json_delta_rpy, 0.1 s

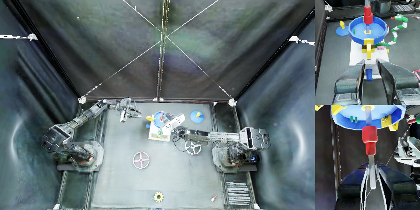R 186 -16 300, 70 51 -50, -58 82 2, 9. L 210 122 249, -13 -92 -38, -99 13 2, 17. Camera -230 48 1236, 46 -3 -89, 0 -100 3

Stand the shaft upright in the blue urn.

{"right": {"position": {"x": 0.5, "y": 0.0, "z": -2.7}, "grip": 0.00}, "left": {"grip": 0.26}}
